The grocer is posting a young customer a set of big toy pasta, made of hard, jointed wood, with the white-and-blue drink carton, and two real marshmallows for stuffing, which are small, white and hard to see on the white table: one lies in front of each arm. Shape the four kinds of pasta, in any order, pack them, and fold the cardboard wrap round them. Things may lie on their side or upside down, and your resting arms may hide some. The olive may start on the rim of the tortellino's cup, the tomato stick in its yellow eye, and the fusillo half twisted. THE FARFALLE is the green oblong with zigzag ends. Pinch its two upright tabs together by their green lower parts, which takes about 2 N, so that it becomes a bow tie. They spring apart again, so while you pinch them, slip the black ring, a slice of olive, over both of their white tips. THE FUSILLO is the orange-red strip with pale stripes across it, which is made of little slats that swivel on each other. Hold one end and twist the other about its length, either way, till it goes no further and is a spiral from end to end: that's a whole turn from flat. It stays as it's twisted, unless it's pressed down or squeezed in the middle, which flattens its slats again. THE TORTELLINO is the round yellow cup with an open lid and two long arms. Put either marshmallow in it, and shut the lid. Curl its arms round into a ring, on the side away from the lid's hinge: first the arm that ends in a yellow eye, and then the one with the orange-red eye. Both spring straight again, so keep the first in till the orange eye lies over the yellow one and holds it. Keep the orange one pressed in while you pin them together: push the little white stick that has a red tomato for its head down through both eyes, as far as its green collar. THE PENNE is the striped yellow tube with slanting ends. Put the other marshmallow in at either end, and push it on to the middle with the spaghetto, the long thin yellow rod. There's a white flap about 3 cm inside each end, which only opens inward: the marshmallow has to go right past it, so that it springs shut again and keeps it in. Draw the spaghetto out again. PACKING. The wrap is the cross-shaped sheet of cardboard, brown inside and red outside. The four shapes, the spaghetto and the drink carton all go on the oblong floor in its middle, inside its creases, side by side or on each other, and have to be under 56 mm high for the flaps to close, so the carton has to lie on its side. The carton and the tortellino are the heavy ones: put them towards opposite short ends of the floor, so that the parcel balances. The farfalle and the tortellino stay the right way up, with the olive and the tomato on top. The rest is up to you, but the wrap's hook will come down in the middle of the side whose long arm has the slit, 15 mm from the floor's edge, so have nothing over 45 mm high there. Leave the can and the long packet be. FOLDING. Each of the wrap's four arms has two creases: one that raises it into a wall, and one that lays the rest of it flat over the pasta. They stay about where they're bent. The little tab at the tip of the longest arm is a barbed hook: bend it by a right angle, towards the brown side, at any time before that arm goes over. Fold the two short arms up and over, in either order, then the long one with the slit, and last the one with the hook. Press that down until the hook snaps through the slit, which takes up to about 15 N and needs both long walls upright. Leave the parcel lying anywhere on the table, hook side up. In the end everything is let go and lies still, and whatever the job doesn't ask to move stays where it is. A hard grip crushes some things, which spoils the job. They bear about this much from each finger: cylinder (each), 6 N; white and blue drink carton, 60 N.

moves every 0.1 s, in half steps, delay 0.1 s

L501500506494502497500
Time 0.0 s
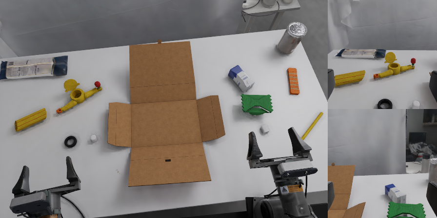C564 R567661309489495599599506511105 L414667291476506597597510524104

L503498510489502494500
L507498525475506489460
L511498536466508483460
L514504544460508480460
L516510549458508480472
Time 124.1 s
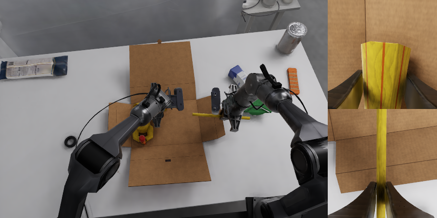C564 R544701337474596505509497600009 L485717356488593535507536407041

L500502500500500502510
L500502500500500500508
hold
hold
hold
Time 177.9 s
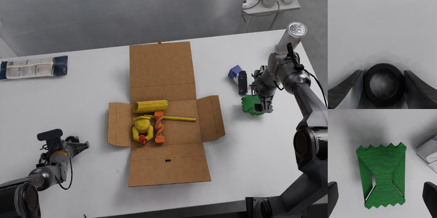C564 R575696352502599510511490599096 L405719324484573567597499525043

R510506503495494503500
R512508504495494503500
R512510504495494503500
R512510504495494503500
R510508503497496504500
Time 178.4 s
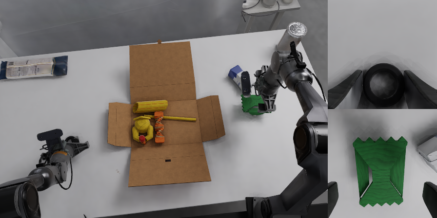C564 R578698353501600508505492600096 L405719324484573567597499525043

R504504501
hold
hold
hold
R500510500499502504492
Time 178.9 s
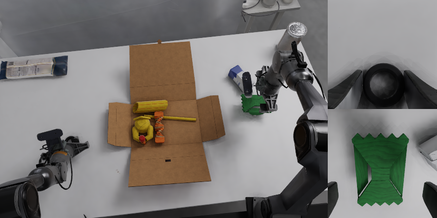C564 R579698353500600507505493600095 L405719324484573567597499525043

R500520502499500504492
R500534502
R500542500
R500542500
R500534500
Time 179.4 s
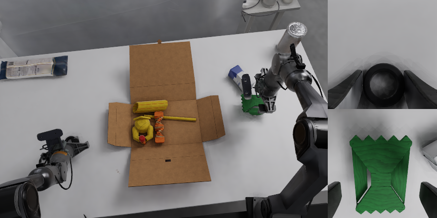C564 R579704354499600506504494600089 L405719324484573567597499525043

R500528500
R500524500
R500524498
R500524498
R500518498
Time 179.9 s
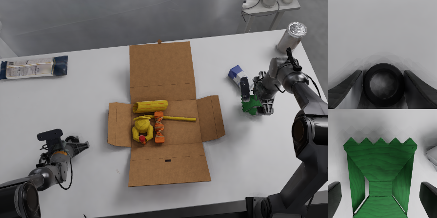C564 R579708354499600507504493600089 L405719324484573567597499525043

R500516498
R500516498
R500514498
R500510498
R498508498
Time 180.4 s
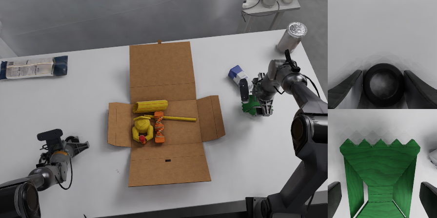C564 R579710354499600507504493600089 L405719324484573567597499525043

R499506496
R499506496
R499506496
R500504498
hold
hold
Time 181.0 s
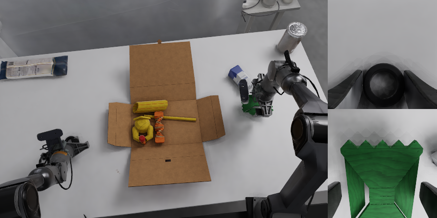C564 R579711354499600507505494600089 L405719324484573567597499525043

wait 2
R500502500
hold
R500506500
R500506502
R500506502
R500506502
hold
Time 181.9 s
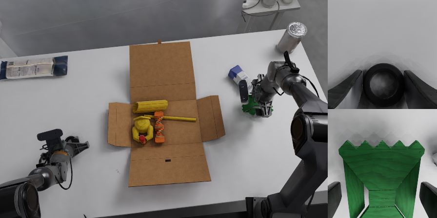C564 R579712354499600506505494600089 L405719324484573567597499525043

hold
hold
hold
R500500500500500498460
R500500500500500498460
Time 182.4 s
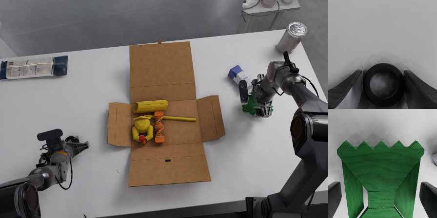C564 R579712354499600507505494600065 L405719324484573567597499525043

R500500500500500498460
R500500500498500498460
R500500500500500500460
R500498500500500500473
R502498500500500500474
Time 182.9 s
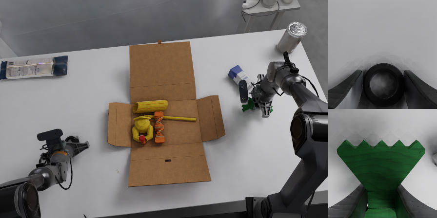C564 R579712354499600506505494600028 L405719324484573567597499525043

R500500500500500500474
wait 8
R500484500
R500468500
R500438500
R498414500504500499490
R498418500
R485420492515496496490
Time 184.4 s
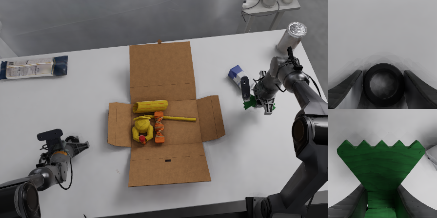C564 R579702354499600508505492600028 L405719324484573567597499525043

R472422484523494495490
R459426474535490495490
R451434471543488494490
R449440473549486497490 L502488502
R449442475551486499490 L502474502
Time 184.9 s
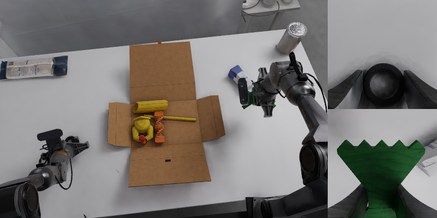C564 R570690347501595530496470595028 L405718324484573567597499525043

R452446479548486501490 L516450502504500499490
R456448482546486504490 L530432504507500495490
R465456487538490503490 L529434506507500495490
R469460490534490505490 L540438503508500489490
R469462490533490507490 L550438503510500483490
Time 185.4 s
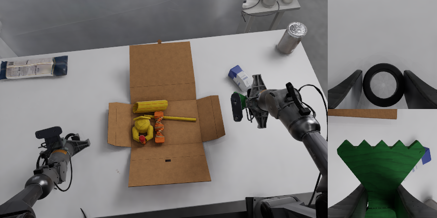C564 R563683343497586551489449585028 L410708323486571569597496524043

R467462487533488509490 L558434502511500479490
R475466493527492506490 L544448504508500485490
R475466493527492508490 L544448504508500483490
R471464490529490508490 L552442503509500479490
R467462487531488510490 L560434502509500475490
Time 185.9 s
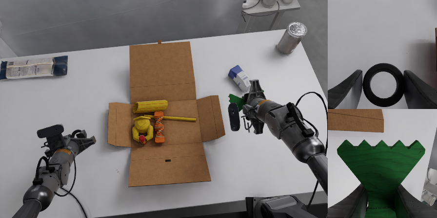C564 R558679339490576565486435574028 L421697323495568574596483522043

R473466492525492507490 L544448504507500481490
R473466492525492509490 L546448502505502478490
R469464488529490512490 L552442501504502474490
R466460483532486515490 L564434501502504470490
R473466490525490511490 L546450502503504480490
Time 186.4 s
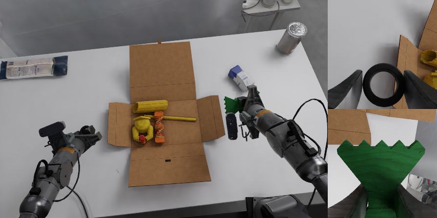C564 R552675336481564575485423562028 L432686322507565576592466521043

R469464490525488511490 L548452501501504478490
R464462485526486514490 L555446499498506473490
R462458481530486516490 L561440498496506469490
R457454478532484520490 L567436499495510465490
R453452475533482523490 L571438498495512465490
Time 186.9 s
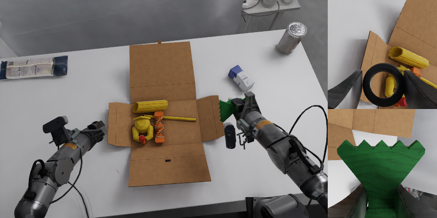C564 R546670332469550581486413548028 L443677322521564574585450519043

R458456480530482518490 L561446496496512471490
R455454476530480520490 L563446496494512469490
R449450471531478522490 L567444495490514466490
R459456476525482522490 L557452498492514473490
R453454471527478524490 L561454498490516470490
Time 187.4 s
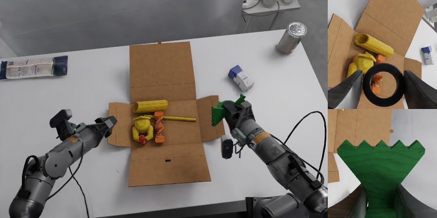C564 R537665327453531583492405531028 L456666321541560569572433516043

R446450466529474526490 L567454497488518466490
R455458472523478521490 L553464499491514475490
R450454467521476525490 L555462497490518472490
R443452460521472527490 L561458498488520468490
R432450450522464531490 L571452496485526462490
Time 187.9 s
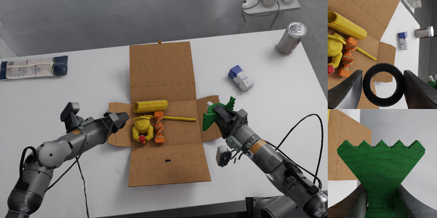C564 R528659322438513577501402518028 L468660320560555558559420514043

R428448448520462533490 L573450496485526460490
R427450446515460534490 L571450496485528460490
R427456446512458534490 L569452495485528460490
R432460448506460533490 L565454495487528462490
R442464454504462529490 L559458494488526466490
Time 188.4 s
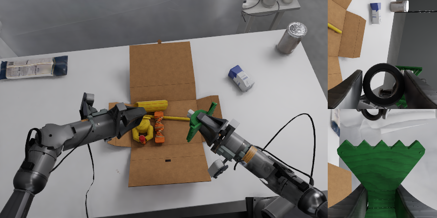C564 R514651312419491558518402510028 L482652319581541541537409517043

R455470464503470523490 L547464496492520473490
R468476471502478518490 L541474494495516479490
R478478481500484514490 L538480491498512486490
R484478486500488512490 L534484490499510490490
R485480488501490510490 L529486492499510492490
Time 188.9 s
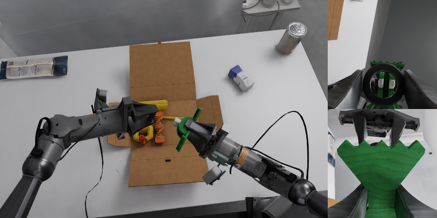C564 R507649306413484546525404514028 L491648317590531531526405519043

R489480490503492510490 L525488497501508492490
R493480493503494508490 L521492497501504494490
R495480495503496506490 L521492495
R496484497501498506490 L519496496
R496484497501498506490 L514498498
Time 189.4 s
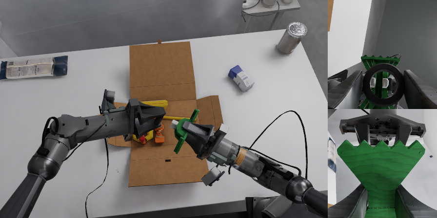C564 R506649305412483544526405515028 L495647315592529528524405519043

R498484500 L508498499
R500484502 L504498501
R500488502
R500494502
hold
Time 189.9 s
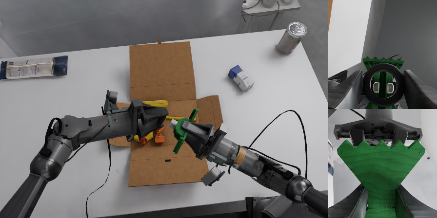C564 R506647305412481543528405515028 L496647316591529529524405519043

hold
hold
hold
hold
L504500499
L506500497
